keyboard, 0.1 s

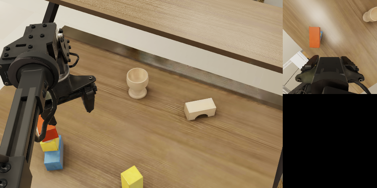R -115 428 329, 2 100 8, 91 -5 41, 50. Camera 604, 0 76 65, 100 0 0

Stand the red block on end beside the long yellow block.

> a14 f4 w7 i5 e1 j3
